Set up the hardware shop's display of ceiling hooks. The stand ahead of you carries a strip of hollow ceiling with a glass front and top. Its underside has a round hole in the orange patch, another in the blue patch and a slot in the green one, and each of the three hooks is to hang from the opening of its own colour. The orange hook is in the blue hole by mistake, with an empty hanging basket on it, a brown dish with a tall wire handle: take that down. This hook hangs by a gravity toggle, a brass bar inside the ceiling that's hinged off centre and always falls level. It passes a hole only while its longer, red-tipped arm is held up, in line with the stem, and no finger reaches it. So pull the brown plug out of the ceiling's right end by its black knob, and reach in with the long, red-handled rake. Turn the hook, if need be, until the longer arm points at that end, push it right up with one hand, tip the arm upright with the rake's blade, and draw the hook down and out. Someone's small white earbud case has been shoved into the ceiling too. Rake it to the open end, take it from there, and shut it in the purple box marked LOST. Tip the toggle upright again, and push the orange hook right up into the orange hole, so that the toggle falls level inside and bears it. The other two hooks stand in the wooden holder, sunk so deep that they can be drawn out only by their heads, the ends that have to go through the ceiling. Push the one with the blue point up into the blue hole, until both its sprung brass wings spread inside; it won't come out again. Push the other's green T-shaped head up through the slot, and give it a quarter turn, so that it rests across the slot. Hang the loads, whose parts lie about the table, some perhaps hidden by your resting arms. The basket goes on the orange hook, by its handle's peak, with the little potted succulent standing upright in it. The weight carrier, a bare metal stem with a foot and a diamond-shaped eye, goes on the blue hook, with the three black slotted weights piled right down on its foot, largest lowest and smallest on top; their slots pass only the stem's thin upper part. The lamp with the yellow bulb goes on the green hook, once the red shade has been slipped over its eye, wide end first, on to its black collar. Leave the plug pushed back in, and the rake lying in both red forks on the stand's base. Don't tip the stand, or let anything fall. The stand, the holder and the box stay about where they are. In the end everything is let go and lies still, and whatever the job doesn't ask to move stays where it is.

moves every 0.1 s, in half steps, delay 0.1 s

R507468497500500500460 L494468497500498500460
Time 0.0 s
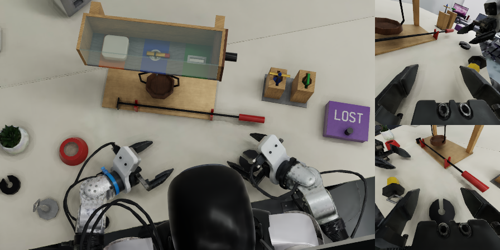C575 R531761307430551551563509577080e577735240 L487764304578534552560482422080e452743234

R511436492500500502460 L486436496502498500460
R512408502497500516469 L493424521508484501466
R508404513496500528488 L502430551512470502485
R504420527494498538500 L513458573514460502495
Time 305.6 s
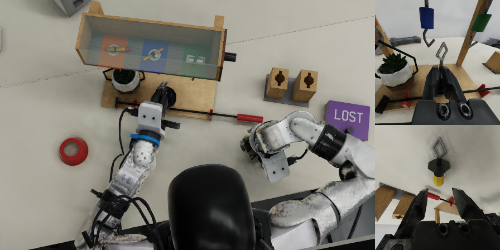C575 R539757310491597522411502455045e582710286 L488749340523515596597501476006e454744257

L511470508509502497495
L511470508509502497495
L511470508509504497495
L513468508511504496495
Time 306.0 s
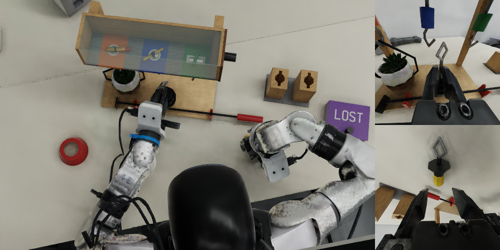C575 R539757310491597522411502455045e582710286 L488749340523515596597501477006e454744257

L513468508511504496495
L513470508511502496495
L511472508509504497495
L511472508509504497495
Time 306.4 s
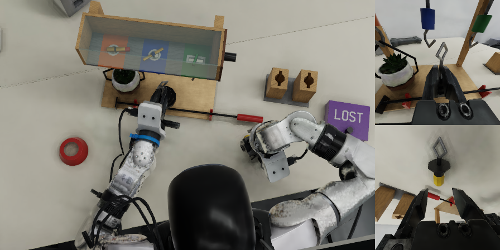C575 R539757310491597522411502455045e582710286 L488748340523514596597501477006e454744257

L511472508508504499495
L513470506509502497495
L511472506509502497495
L513470506509504497495
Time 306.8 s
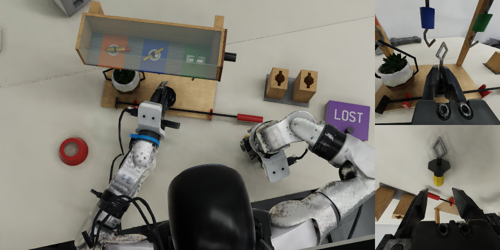C575 R539757310491597522411502455045e582710286 L488749340523515596597501477006e454744257

L513470508509504497495
L513470508509504497495
L511470508509504497495
L513470506511504498495
L511470508511504498495
L511470508509502495495
L513472508509502497495
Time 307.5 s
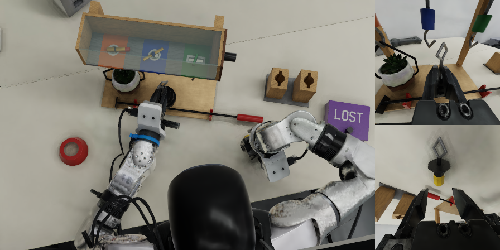C575 R539757310491597522411502455045e582710286 L488748340523515596597501477006e454744257

L513472506509502497495
L513472506509504497495
L513470506509504497495
L513470506509504497495
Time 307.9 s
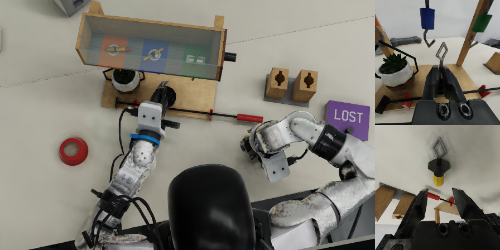C575 R539757310491597522411502455045e582710286 L488748340523515596597501477006e454744257

L511470508509504497495
L511472508509504497495
L511470508509504497495
L511470508509502497495
L511470508509502497495
L511470508511504498495
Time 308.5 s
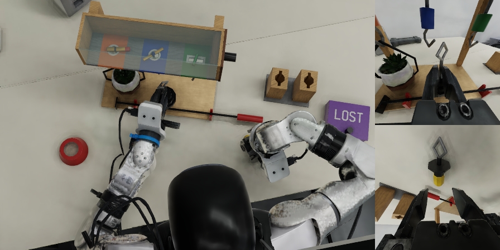C575 R539757310491597522411502455045e582710286 L488749340523515596597501477006e454744257

L513468508511504496495
L513470508511504496495
L511472508509502497495
L511472508509502497495
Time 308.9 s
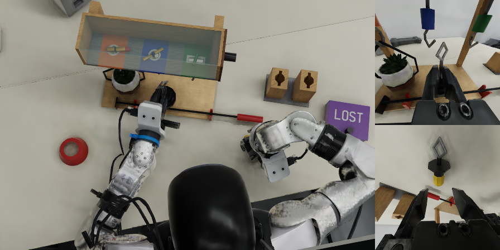C575 R539757310491597522411502455045e582710286 L488748340523515596597501477006e454744257

L513472506509504497495
L513470506509504497495
L513470506509504497495
L513470506509504497495
L511470508509504497495
L511470508509504497495
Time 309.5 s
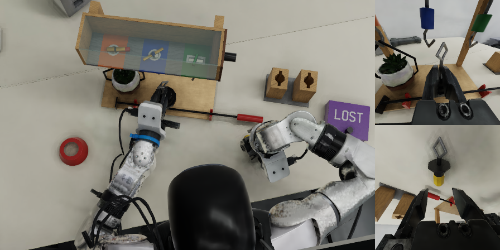C575 R539757310491597522411502455045e582710286 L488749340523515596597501477006e454744257

L511470508509502497495
L511470508511502498495
L513468508511504496495
L513468506511504496495
L511472508509504497495
L513472506509502497495
L511472506509502497495
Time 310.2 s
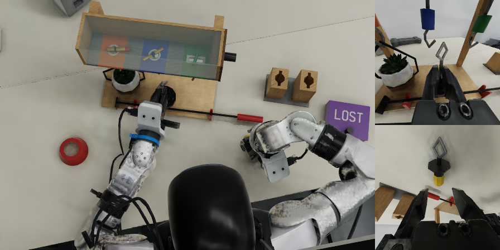C575 R539757310491597522411502455045e582710286 L488748340523514596597501477006e454744257

L511472506509504497495
L513472506509504497495
L513472506509504497495
L513472506509504497495
L513472506509504497495
L512466516509506497495
L512460524511508496495
L505462529509506495495
L500468528509504495495
L500470526509504495495
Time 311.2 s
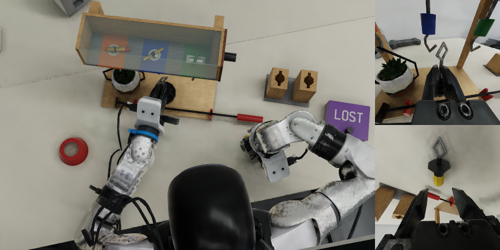C575 R539757310491597522411502455045e582710286 L488747343525514596597502475006e454744259

L498472526509504497495
L498474524509502497495
L498476524509502495495
L498480522509502495495
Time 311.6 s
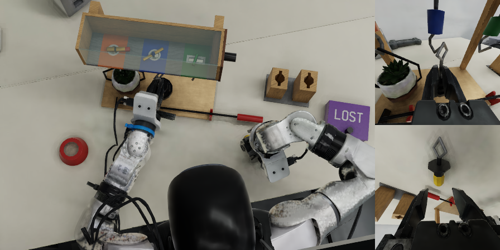C575 R539757310491597522411502455045e582710286 L486748346525515596597502475006e454743260

L501482520511504496495
L505476517511504496495
L508476515511504498495
L508474515511502498495
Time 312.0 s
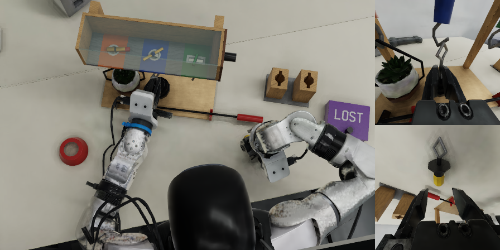C575 R539757310491597522411502455045e582710286 L484751347525515596597500474006e454743261

L508474515511502498495
L510476514511504498495
L510478514512504498495
L510478512512504498495
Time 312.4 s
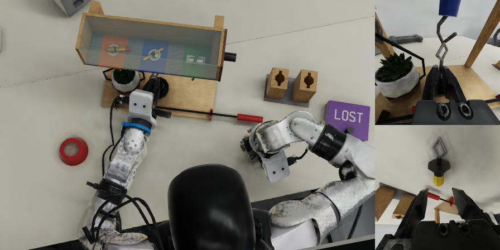C575 R539757310491597522411502455045e582710286 L483752348525515596597500475006e455743261

L512472512511504498495
L513470510510504500495
L515470510510504500495
L515468510510504500495
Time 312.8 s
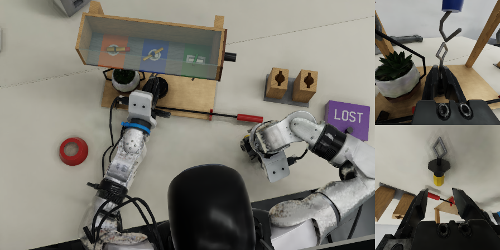C575 R539757310491597522411502455045e582710286 L483753348525514596597500475006e456744261

L515468510511504498495
L515466510511504498495
L515466510511504498495
L513468510509504497495
L515468510511504498495
L515468510511504498495
L513466510511504498495
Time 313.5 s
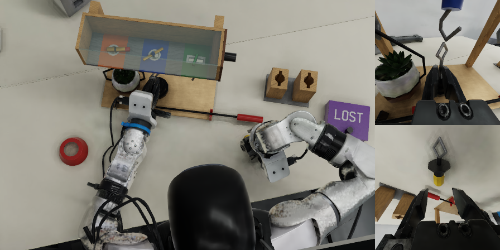C575 R539757310491597522411502455045e582710286 L483753348525514596597500475006e456744261

L513466510510504500495
L513466510510504500495
L524464504514508498495
L535464499519512497495
L540456490519512497495
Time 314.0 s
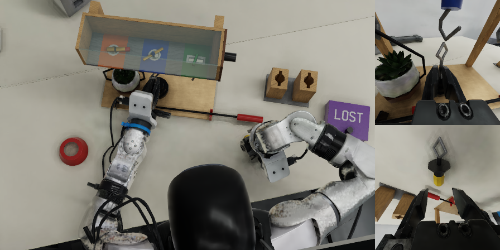C575 R539757310491597522411502455045e582710286 L484753348526513596596501474006e456744261

L537456486512508498495
L529444486510506500495
L523438494511504498495
L518436499509504497495
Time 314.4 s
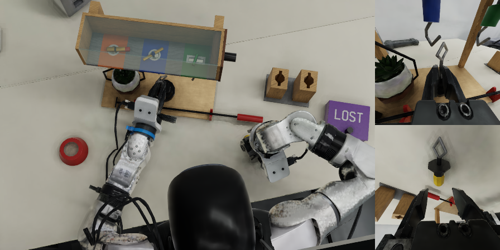C575 R539757310491597522411502455045e582710286 L487750345529510595596502470006e455744259

L516440503507504495495
L512450504507502497495
L511456506509502495495
L511464508511502496495
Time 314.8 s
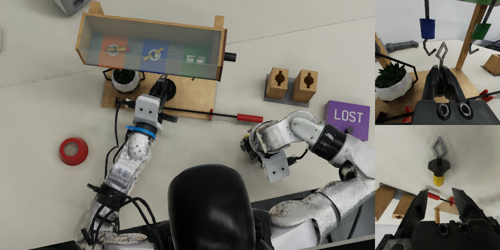C575 R539757310491597522411502455045e582710286 L488746344529511595595502470006e454743259

L509466508511502496495
L509468508511502498495
L511468508509502497495
L511468508509502497495
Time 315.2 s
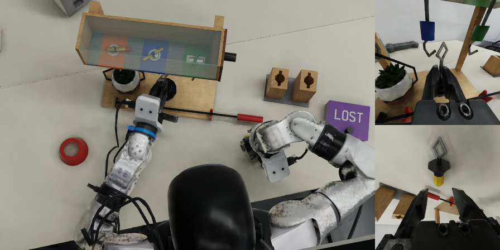C575 R539757310491597522411502455045e582710286 L488745344529510595596502470006e454743259

L511470508509504497495
L511466508511504496495
L511466508511504496495
L511466508511502498495
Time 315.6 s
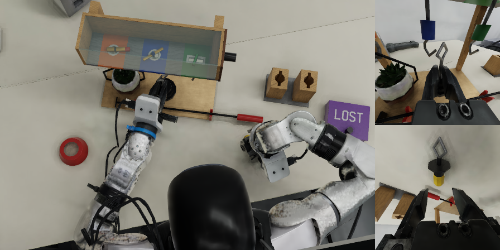C575 R539757310491597522411502455045e582710286 L488745344529510595596502471006e454743259

L511468508509502497495
L511468508509504497495
L513468508509504497495
L511466508511504496495
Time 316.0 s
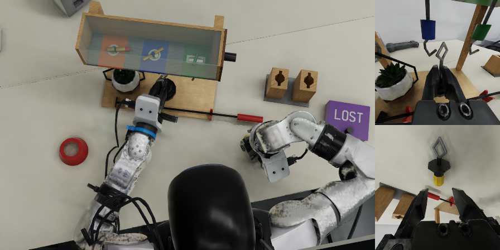C575 R539757310491597522411502455045e582710286 L488746344529511595596502471006e454743259

L511466508511504496495
L511468508511504496495
L511470508509502497495
L511468508509502497495
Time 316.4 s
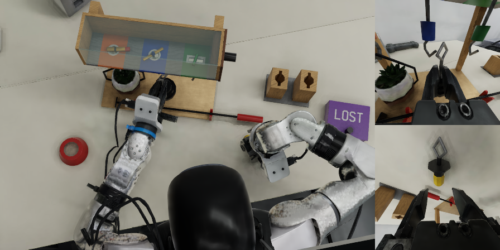C575 R539757310491597522411502455045e582710286 L488745344529510595596502470006e454743259

L511468506509502497495
L513466506509504495495
L513466506509504495495
L511468508509504497495
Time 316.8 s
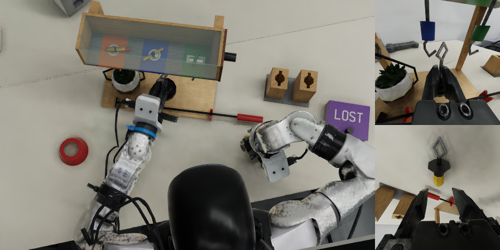C575 R539757310491597522411502455045e582710286 L488745344529510595596502471006e454743259

L511468508509502497495
L511468508511502498495
L511466508511504496495
L511466508511504496495
